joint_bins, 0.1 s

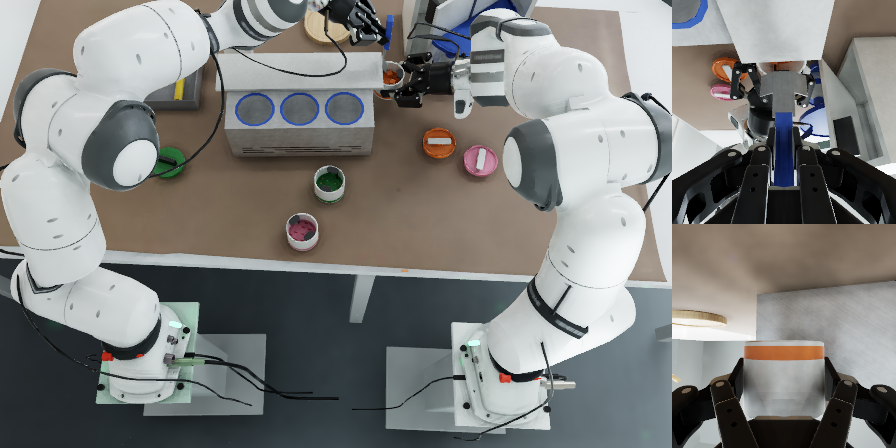R joints 23 20 -15 -121 94 118 44, 588 -114 87, 20 89 -41, -98 22 0, 71. L joints -20 21 -19 -92 -42 133 -100, 588 -89 237, 3 -72 -69, 100 3 2, 18. Camera -187 -27 1094, 37 1 -93, 6 -100 1

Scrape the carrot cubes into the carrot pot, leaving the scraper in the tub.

128 128 128 128 128 128 128 88 131 125 128 126 127 126 130 1
